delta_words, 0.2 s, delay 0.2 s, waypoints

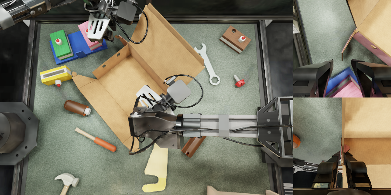R 70 641 100, 43 82 38, -65 -1 76, 5. L -116 634 332, 25 96 -9, -20 -3 -98, 31. Camera 712, 0 98 18, 100 0 0

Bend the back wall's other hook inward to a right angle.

R down 4 tipaway 0 close 5 L right 3 down 9 tipright 1 close 1
